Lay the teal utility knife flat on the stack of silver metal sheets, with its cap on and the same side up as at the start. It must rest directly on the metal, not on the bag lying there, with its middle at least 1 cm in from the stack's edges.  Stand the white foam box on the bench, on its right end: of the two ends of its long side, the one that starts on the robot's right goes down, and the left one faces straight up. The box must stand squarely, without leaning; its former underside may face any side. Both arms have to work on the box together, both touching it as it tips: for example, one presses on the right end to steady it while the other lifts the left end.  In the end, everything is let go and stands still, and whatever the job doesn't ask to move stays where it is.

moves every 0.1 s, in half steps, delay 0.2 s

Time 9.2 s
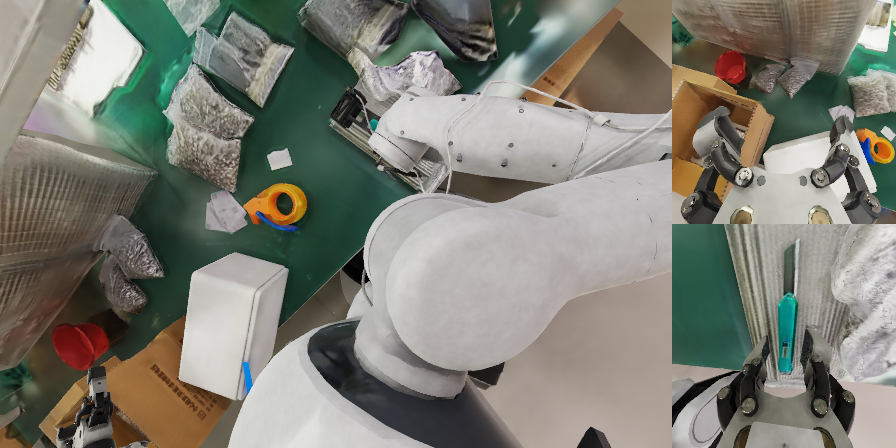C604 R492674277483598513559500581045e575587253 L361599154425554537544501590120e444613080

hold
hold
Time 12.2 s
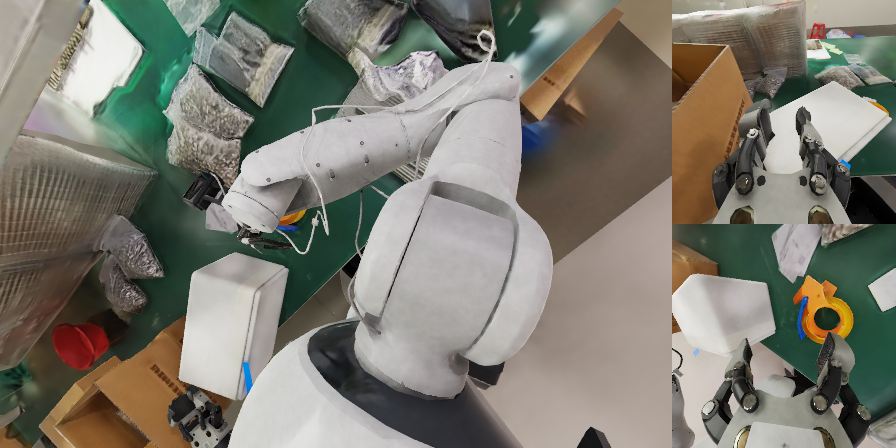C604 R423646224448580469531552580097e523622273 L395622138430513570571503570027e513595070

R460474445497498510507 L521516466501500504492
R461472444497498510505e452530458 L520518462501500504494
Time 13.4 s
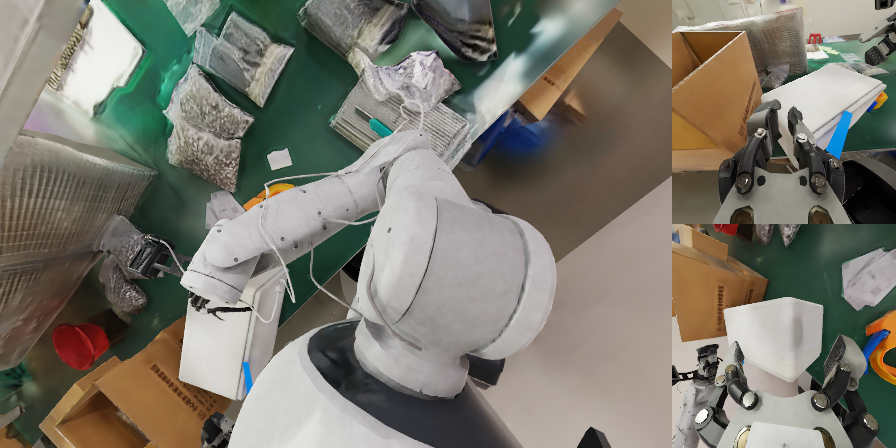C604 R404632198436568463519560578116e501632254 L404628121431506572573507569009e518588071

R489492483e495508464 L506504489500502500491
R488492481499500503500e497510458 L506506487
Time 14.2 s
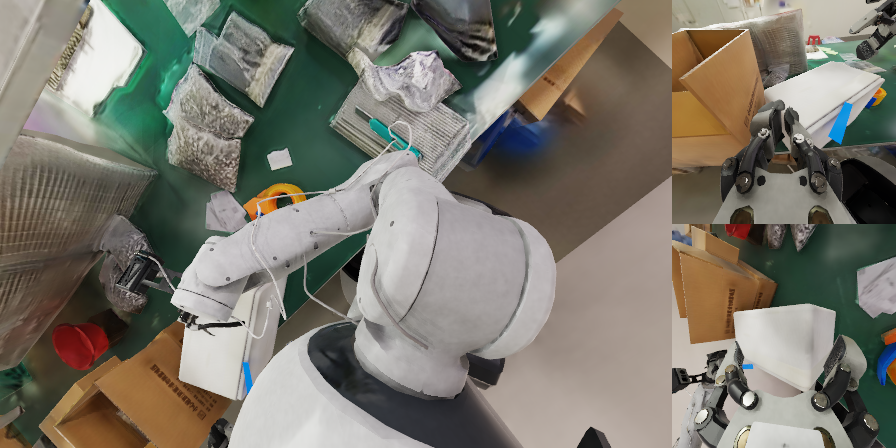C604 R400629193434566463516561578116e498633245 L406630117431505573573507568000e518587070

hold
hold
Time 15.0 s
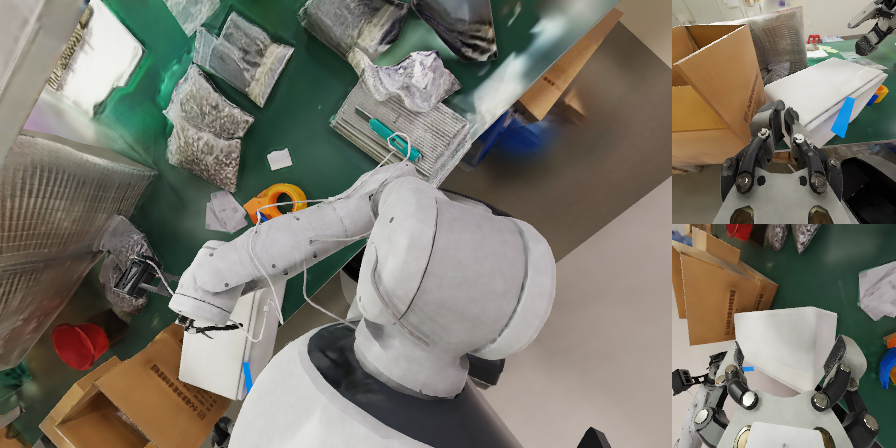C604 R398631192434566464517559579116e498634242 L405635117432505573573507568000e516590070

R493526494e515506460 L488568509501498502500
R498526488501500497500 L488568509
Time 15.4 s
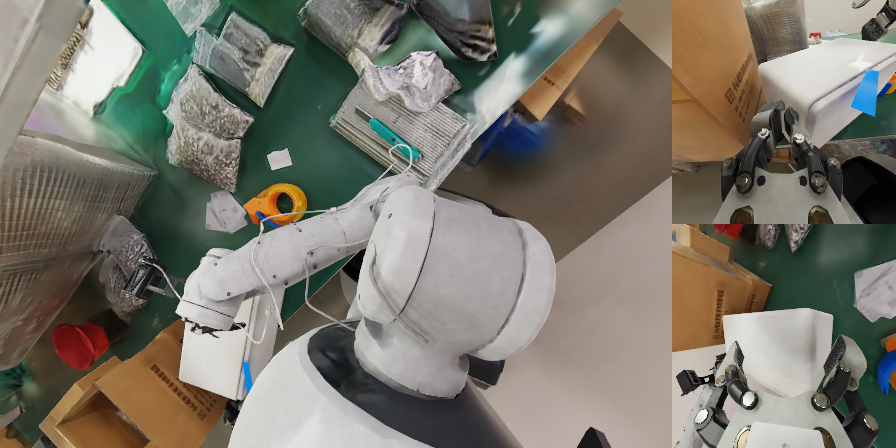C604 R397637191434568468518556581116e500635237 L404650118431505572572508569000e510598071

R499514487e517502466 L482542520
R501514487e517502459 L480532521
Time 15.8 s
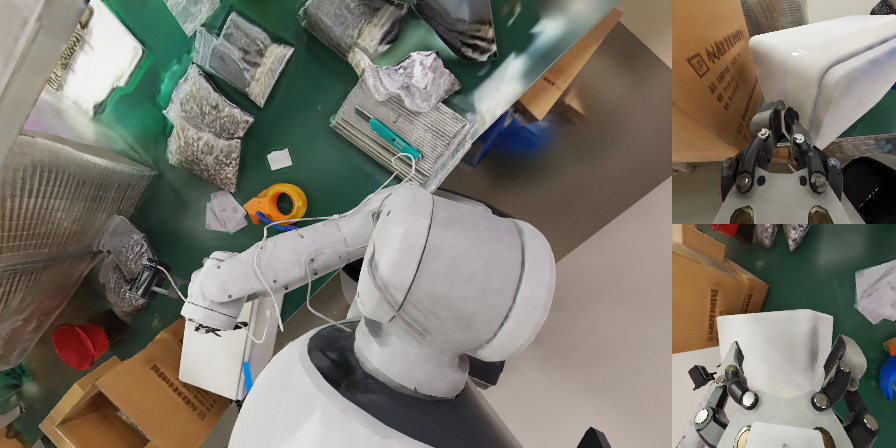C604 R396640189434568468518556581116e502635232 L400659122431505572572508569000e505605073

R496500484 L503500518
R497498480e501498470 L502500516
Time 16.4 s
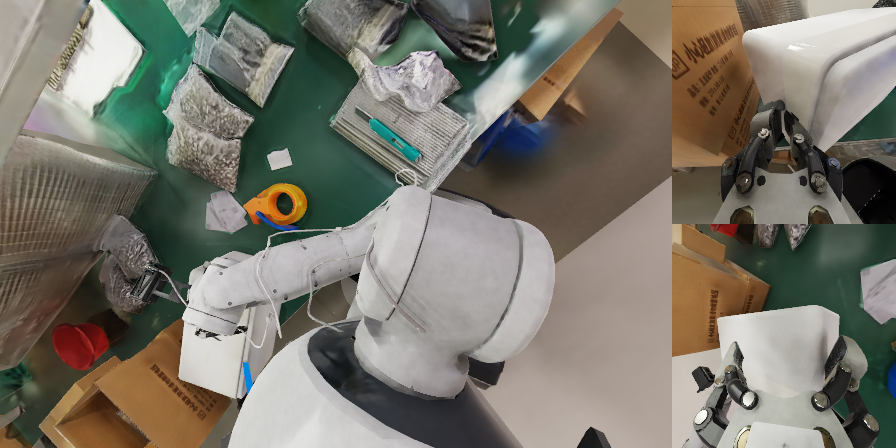C604 R396639189433566467519558579118e505635227 L401656125432507573573508567000e507603073

R517482511485498501500 L513432529503514501500
R519490510484496502500 L516434530500516500500
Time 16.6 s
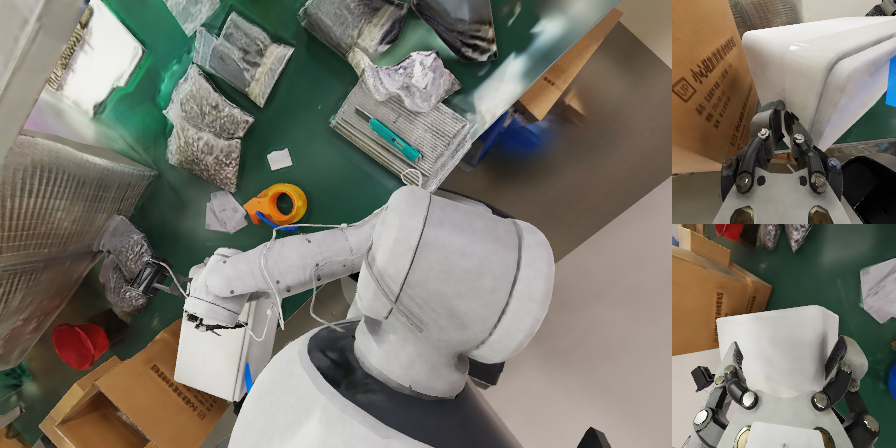C604 R397638191432565465518561577118e506635227 L401651127435507575576508565000e508601071

R520496514480496503500 L519430533499520498500
R518500508484498502500 L516444530500516500500
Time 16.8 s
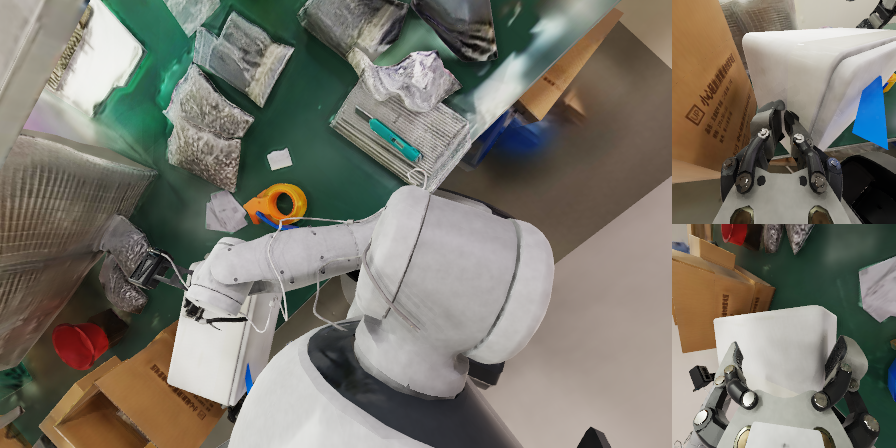C604 R398636194431561460517566573118e510635227 L403643129439508579579508560000e508597068

R519504504484498502500 L518446530500518500500
R520506503478498504500 L521436533499522498500
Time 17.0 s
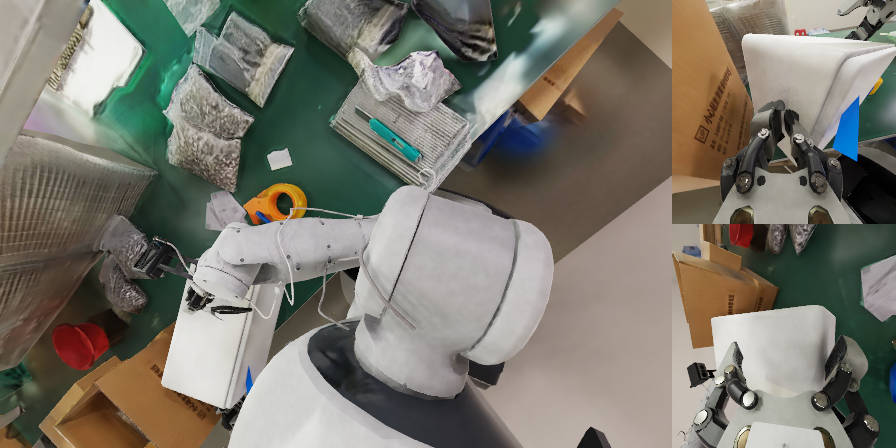C604 R399637195431559459517569570118e513635227 L403639130442509581581509557000e508595067

R522512502475498503500 L523430536498524501500
R520512497474498504500e541494489 L524434534498524501500
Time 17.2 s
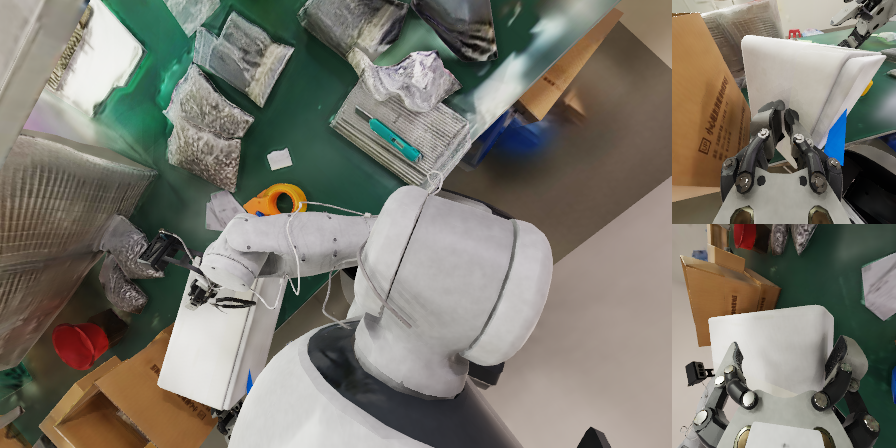C604 R401638198429553454515575564118e518635226 L405632133449510585586509550000e508592064

R517514489474498504500 L522440530499524498500e470448456
R518518485475496503500 L522442530497524497500e462442452
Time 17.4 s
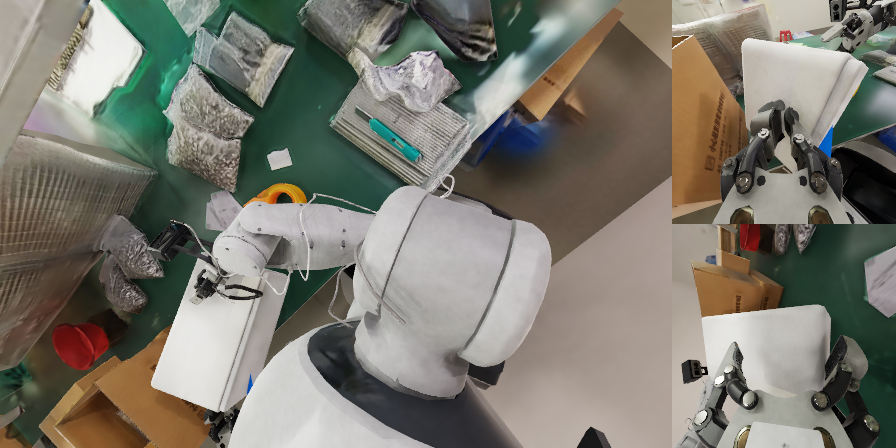C604 R402639198428549451514579559118e521634225 L406627135454510588589509546000e506589061

R514518480475496503500 L523452527495524498500
R510518475475498503500 L522456524497522499500
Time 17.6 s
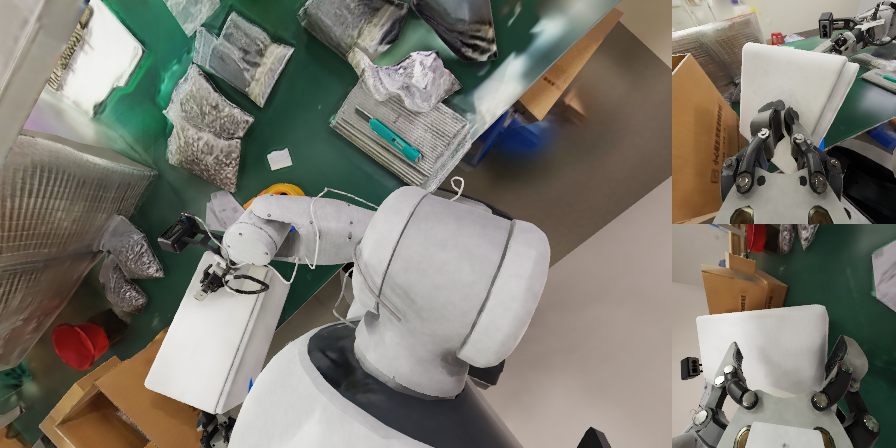C604 R404642198428543446512585551118e525633223 L408620137462512592593508537000e502583057

R506516470476498505500 L518464519493522498500e457448467
R502514467478498504500 L516468520489524498500e447438462
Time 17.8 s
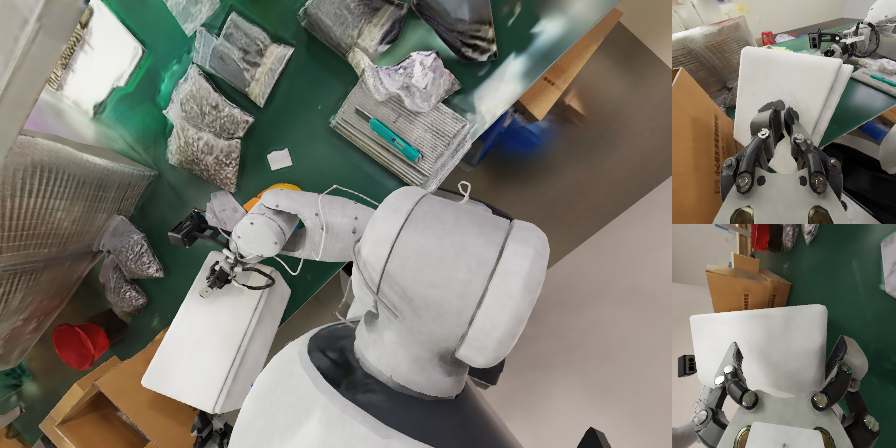C604 R404644197427539444512588546118e526633221 L409617138467513594594508532000e499580054

R500522468480498503500 L517486517484524498500
R500526466481498505500 L516498513484522498500
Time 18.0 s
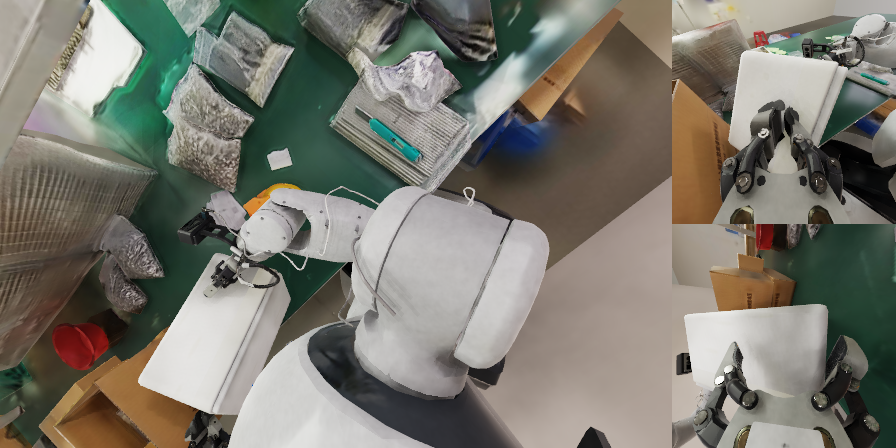C604 R404647195426535442511591540118e528632219 L410613140474516595596509525000e495575051

R501528474482496505500 L514504520487520499500e450466481
R500526483484496504500 L513508527487518499500e444466483
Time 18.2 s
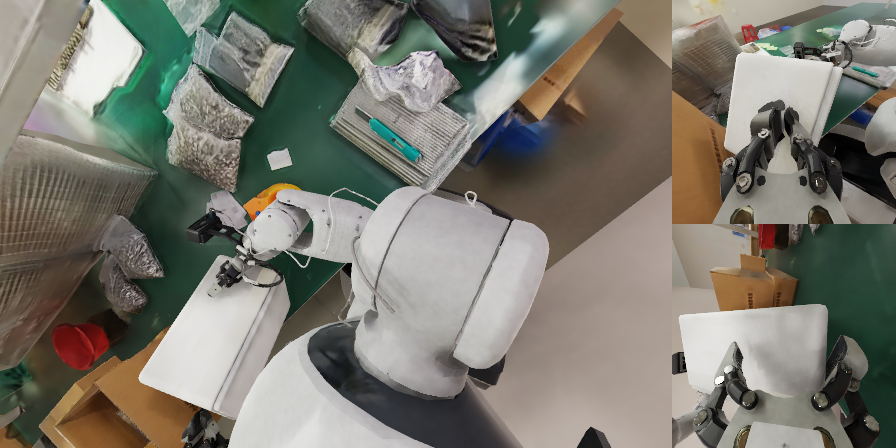C604 R404650193426530440509593535118e528631218 L411612141481522596598510517000e490571049

R498518511506498500500 L519504538488518496500
R500516532526498494500 L518500542486516497500
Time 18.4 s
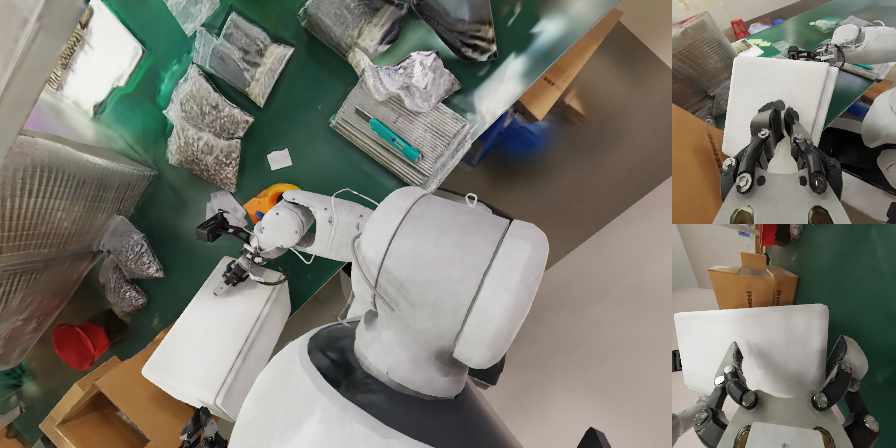C604 R404655193426528438509594532118e528632218 L412612144488526596599510509000e484568047

R501504542535498495500 L518500542484516498500
R507502540536500493500 L518500542484516498500
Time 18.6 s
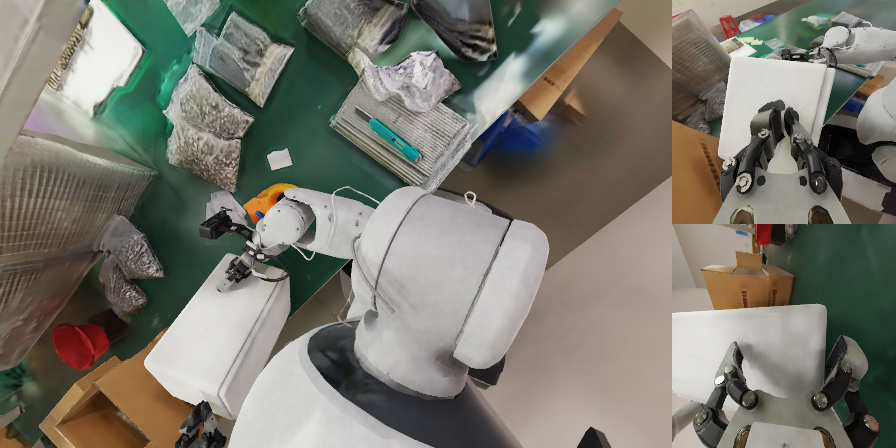C604 R404656196427534440510591539118e528632220 L413611148492529595599510505000e480567047

R509478529528498496500 L519502550483518496500
R506456517520498497500 L520502559481520495500
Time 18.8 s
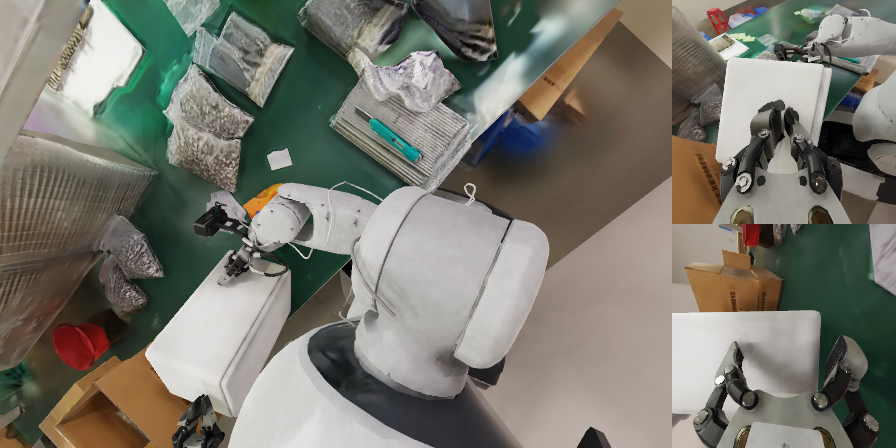C604 R405657201428544446514585551118e528632223 L414611152497534594600509500000e474565046

R503462520511498500500 L522506562478518498500
R506478526 L522508564477514500500
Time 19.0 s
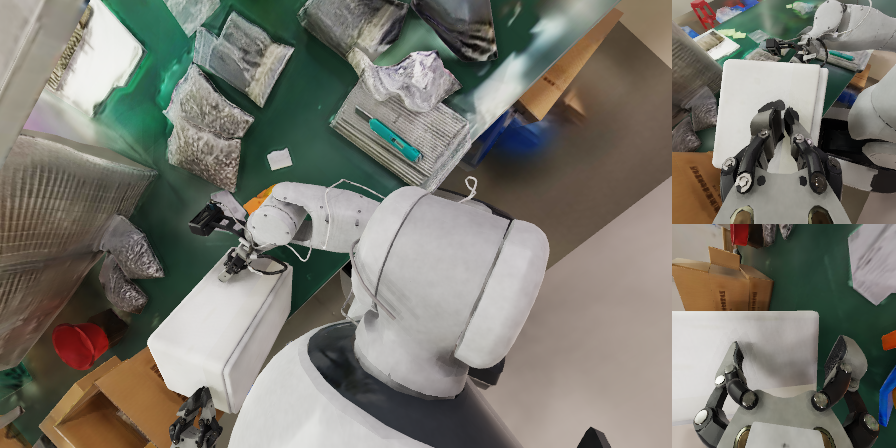C604 R406653204429550450515580558117e528633226 L416610160506541591599506491000e464562046

R506492521 L518508547483508500500
R506494526 L518510547484508502500
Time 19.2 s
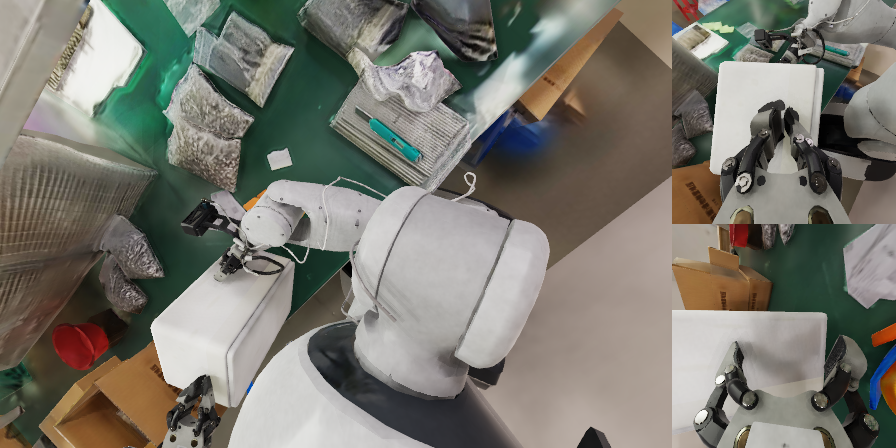C604 R407652206429550450515579559117e528633227 L417610166508546588599505488000e458561047

R508494531 L519512555481506501500
R506494528 L518512547481506501500
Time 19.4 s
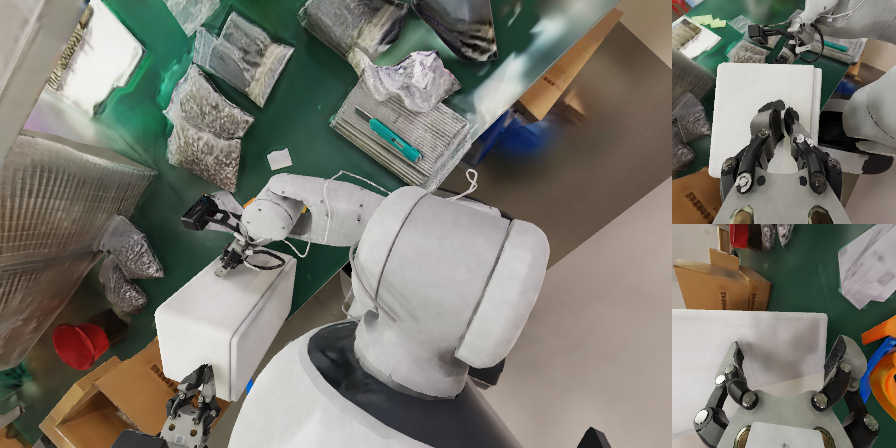C604 R407652210429550450514580559117e528633229 L419610172510552585599505486000e448558050

R505496524 L516512537485506501500
R505498524 L515512533487506501500
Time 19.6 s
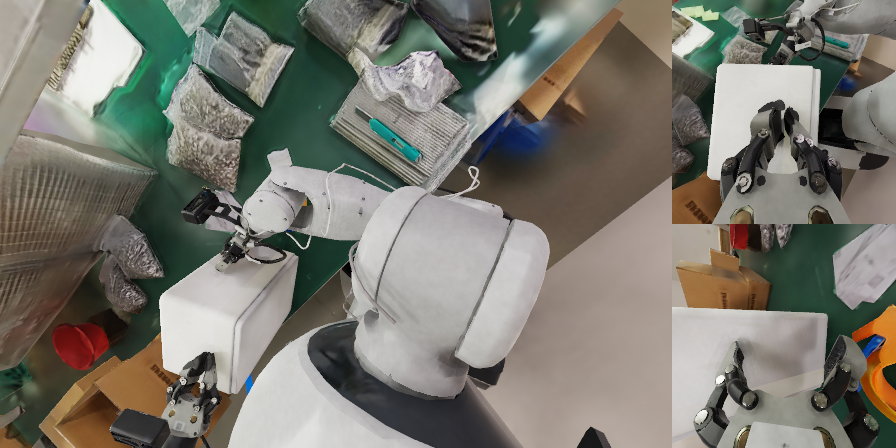C604 R408651212429550450514580559117e528633230 L420611176511555583599504484000e442556053

R504498522 L514512527487504501500
R502500516 L510512522489504500500
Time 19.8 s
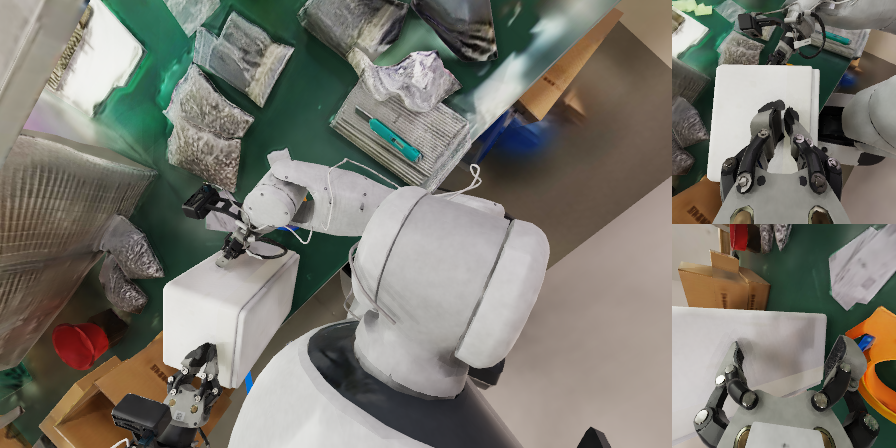C604 R409651215429550450514580559117e529633231 L421612181512559580598504483000e435553057

R502500510 L508508510494502500500
R503500507 L503508507494502500500
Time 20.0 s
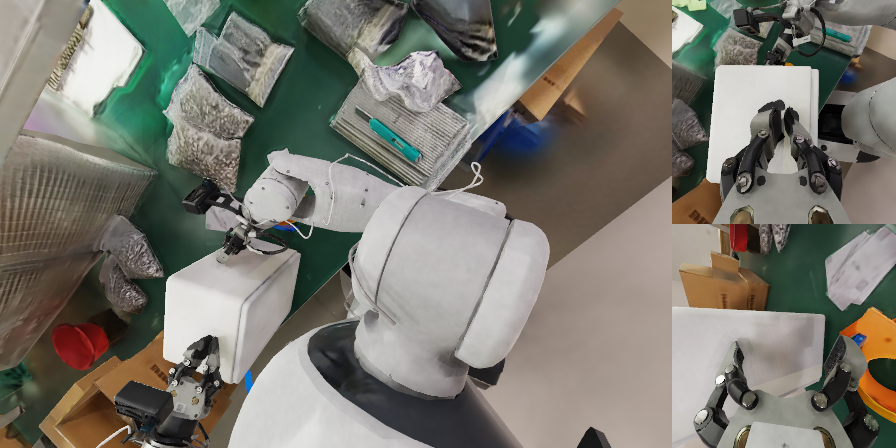C604 R409651216429550450514580559117e529633231 L422612183513561578598504481000e432552058

R503500507 L505510509e479482519
R501500508 L505510509
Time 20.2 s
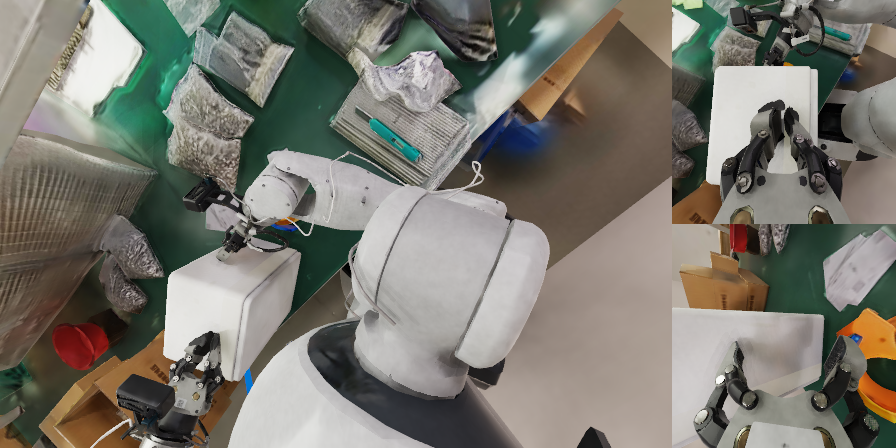C604 R409651217429550450514580559117e529633232 L422612184513562578598504481000e430550060

R501502508 L505510507494500500500
R502500510 L505510509493500498500
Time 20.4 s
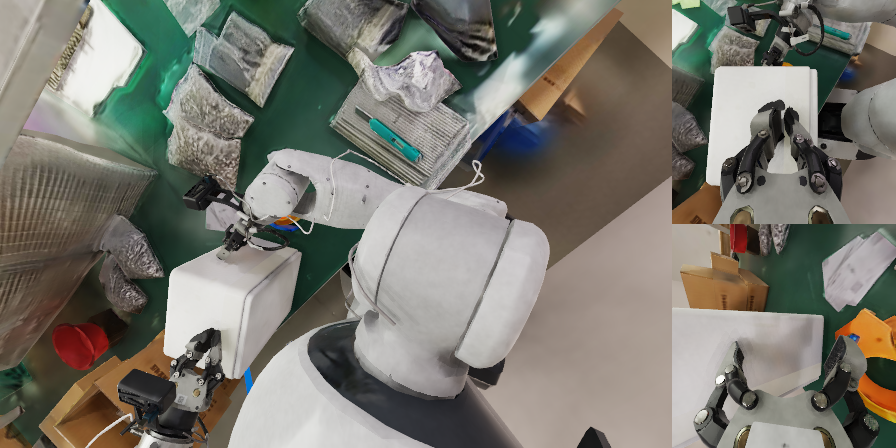C604 R409651217429550450514580559117e529633232 L422612185513562577598504481000e428549062

R504500509 L505508509493502498500
R502500506 L504508505
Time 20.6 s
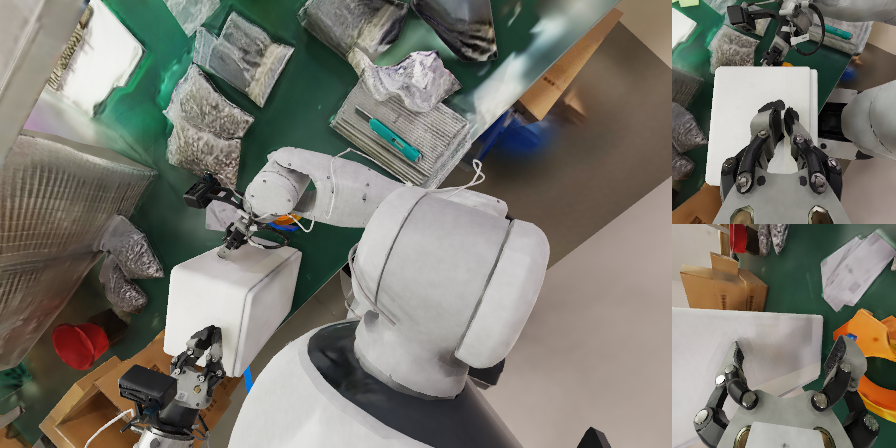C604 R409652219429550450514580559117e529633232 L423613187513564576598503480000e426548064

L502506499
L501506497
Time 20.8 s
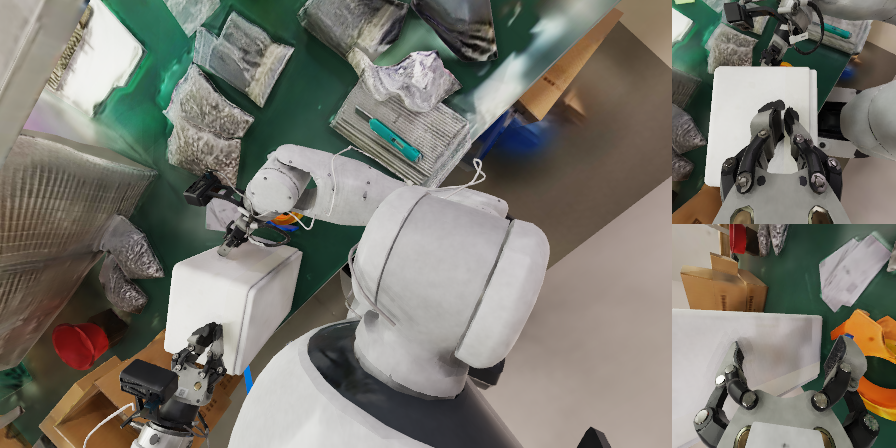C604 R410652219429550450514580559117e529633232 L423613187513564575598503480000e425547065

L500506496
L500506496
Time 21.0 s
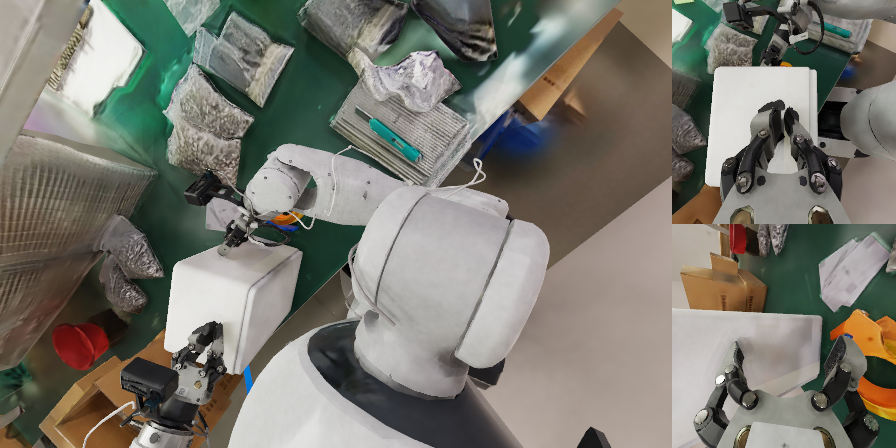C604 R410652219429550450514580559117e529633233 L423613187513565575598503480000e425547065

L503506497
L503506497
L502506495
L502506495
R505496509 L502496495497500499514
R511494517 L500486496497500499510
R517484532 L493466488500500500540
R521478537 L485456482501500502540
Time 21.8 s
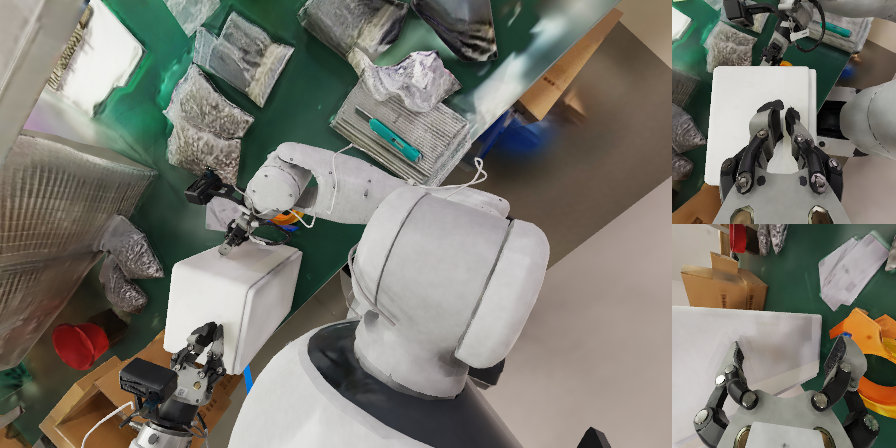C604 R411651221430550449514580559117e530632234 L423611186514565574598502480016e426547064

R513482529 L485466489501498502528
R514472527 L477456479501498502540
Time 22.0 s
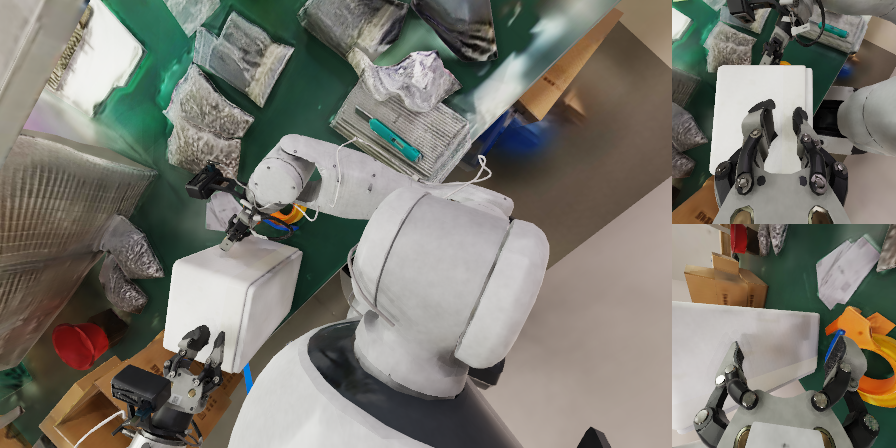C604 R413648225430550449514580559117e531632235 L422607185514565574598502480044e428546062

R518456531e512494538 L469440465500500500540
R511468524e511494534 L472456478503498501529
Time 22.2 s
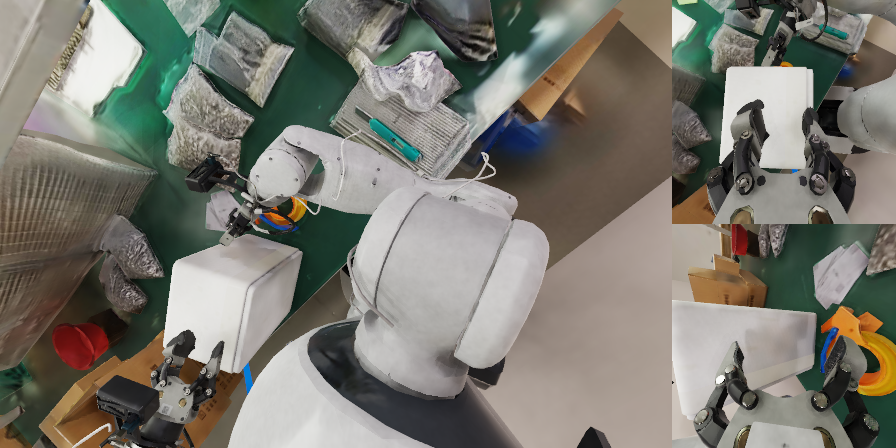C604 R415645227430549449514580558117e532632238 L420603182515566574598501479070e432547060

R504492509 L485484495501498504511
hold
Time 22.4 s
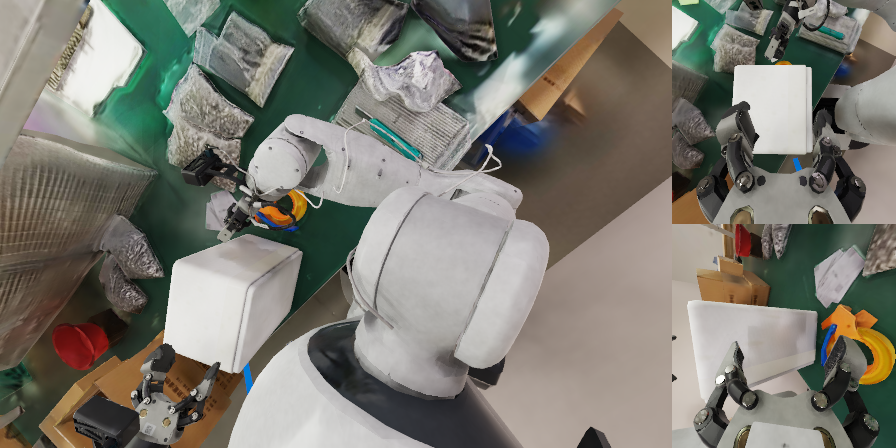C604 R416643229429550449514580559117e533631239 L418599180514565575598502480087e433547059

hold
hold
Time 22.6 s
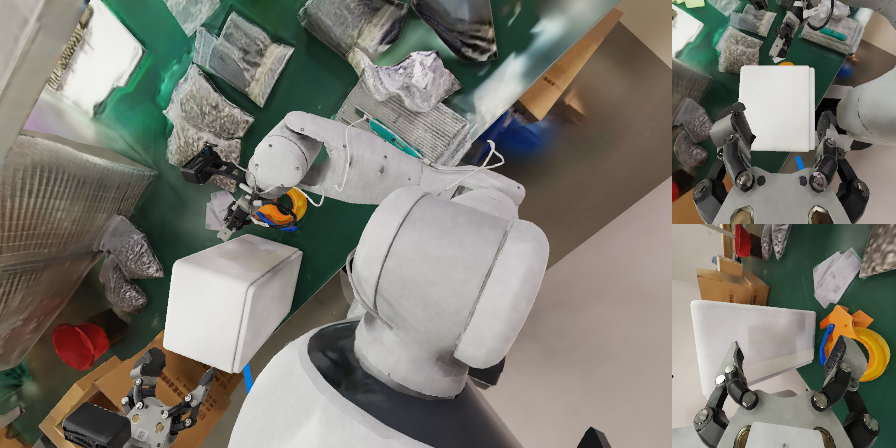C604 R416643229430550449514580559117e533631240 L417599180514565575598503480089e433547058

hold
hold
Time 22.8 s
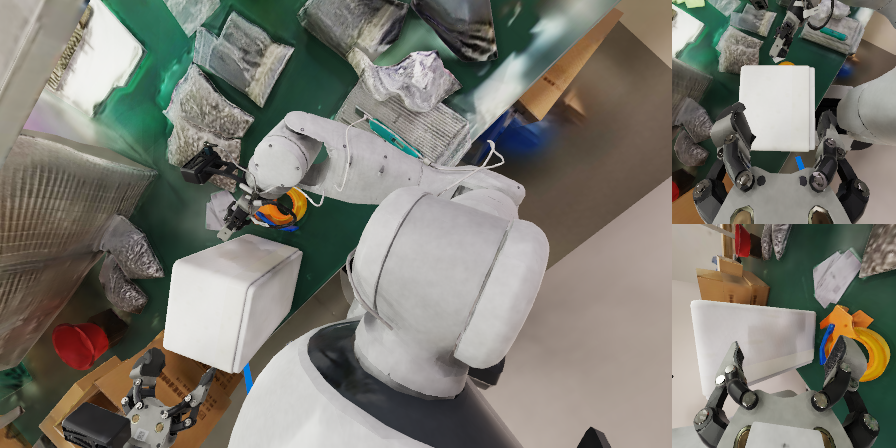C604 R416643229429550449514580559117e533631240 L417599180514565574598503480089e433547058

hold
hold
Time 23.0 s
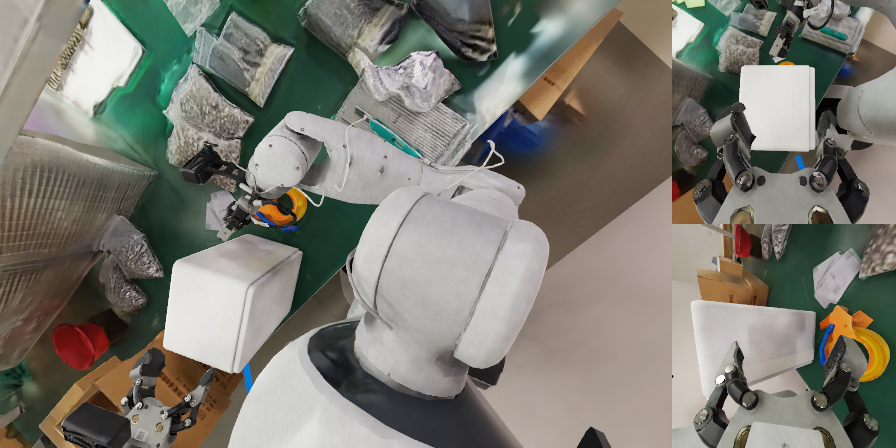C604 R416643229429550450514580559117e533631240 L417599180513565574598503480089e433547058

hold
hold
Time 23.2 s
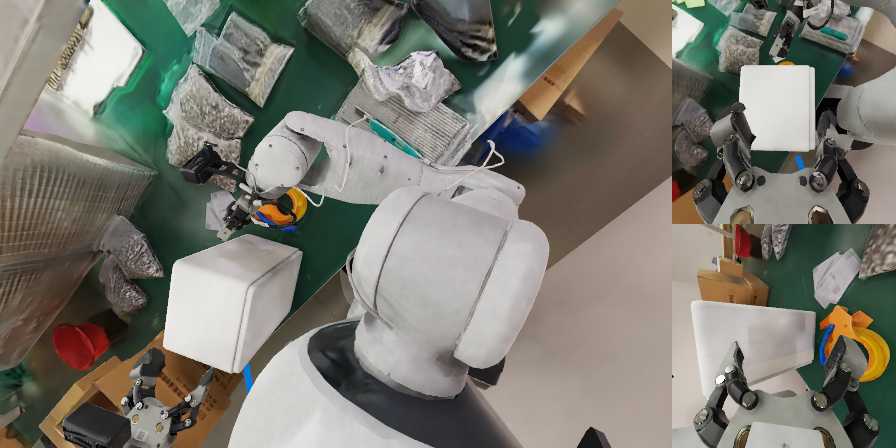C604 R416643230429550450514580559117e533631240 L417599180513565574598503480089e433547058

hold
hold
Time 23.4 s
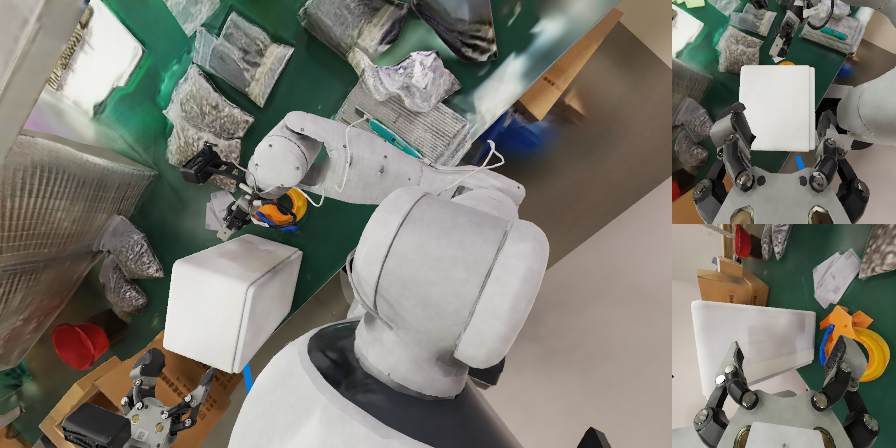C604 R416643230429550450514580559117e533631240 L417599180513565574598503480089e433547058

hold
hold
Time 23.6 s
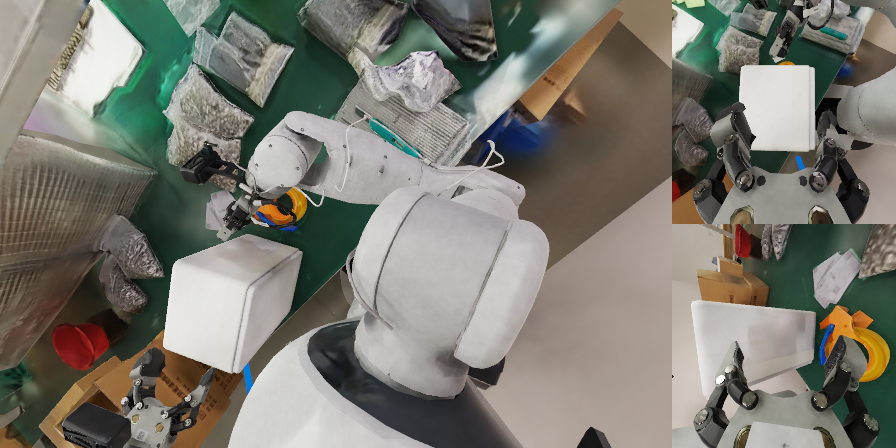C604 R416643230429550450514580559117e533631240 L417599180513565574598503480089e433547058

hold
hold
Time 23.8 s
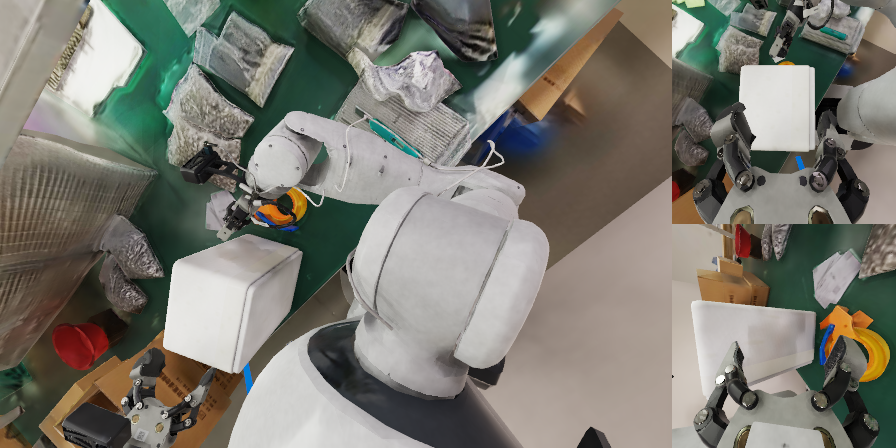C604 R416643229429550450514580559117e533631240 L417599180513565574598503480089e433547058

done
